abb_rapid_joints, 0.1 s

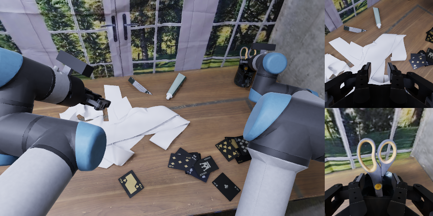R joints -210 -35 68 -174 -78 -9, 896 -551 133, 76 -21 -61, -26 -97 0, 50. L joints -201 -90 108 -141 -104 20, 578 115 324, 41 -41 -82, -70 -71 0, 32. Camera 163 -4 775, 62 -10 -78, -15 -99 0
T_ROB_R: MoveAbsJ [-209.9,-35.5,68.1,-173.8,-78.2,-9.1], vmax, fine, tool0;
T_ROB_R: g_MoveTo 50.5;
T_ROB_L: MoveAbsJ [-200.7,-89.5,107.7,-140.7,-103.7,20.2], vmax, fine, tool0;
T_ROB_L: g_MoveTo 31.8;

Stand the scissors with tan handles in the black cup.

T_ROB_R: MoveAbsJ [-210.1,-36.7,69.8,-174.2,-78.1,-9.2], vmax, fine, tool0;
T_ROB_L: g_MoveTo 32.0;
